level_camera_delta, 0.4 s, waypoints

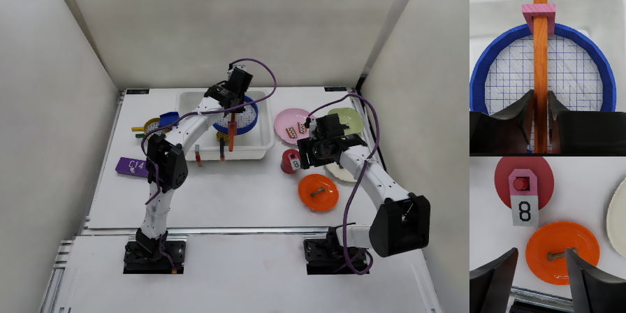R 267 827 480, -15 88 45, 96 2 27, 55. L -4 757 684, 3 67 74, 100 0 -5, 14. Camera 959, 0 85 52, 100 0 0

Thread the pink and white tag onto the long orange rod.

R481506510502500500501 L494524514505493500487
